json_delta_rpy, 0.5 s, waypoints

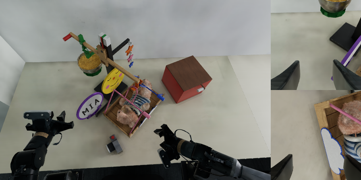R 139 -130 170, 44 45 -78, 72 34 61, 66. L 239 294 282, 83 -1 -56, -2 -100 -1, 40. Camera -3 4 895, 48 -5 -88, -7 -100 2

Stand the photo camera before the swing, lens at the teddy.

{"right": {"position": {"x": -18.7, "y": 69.3, "z": -26.2}, "rotation": {"roll": -19.5, "pitch": -2.0, "yaw": 32.2}, "grip": 0.67}, "left": {"position": {"x": -12.5, "y": 2.5, "z": -9.0}, "rotation": {"roll": 0.1, "pitch": 0.4, "yaw": 1.2}}}
